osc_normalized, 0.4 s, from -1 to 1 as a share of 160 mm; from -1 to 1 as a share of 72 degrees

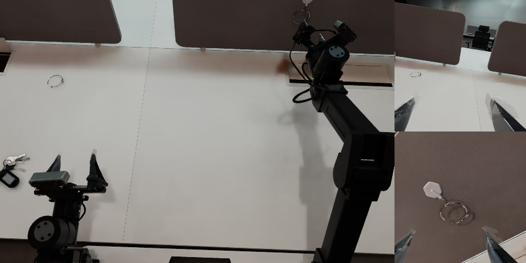R 668 -313 214, 100 0 -9, -6 -78 -63, 79. L 244 312 199, 100 5 3, 5 -99 14, 86. Camera -2 17 875, 44 0 -90, 3 -100 1

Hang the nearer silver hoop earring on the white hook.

done
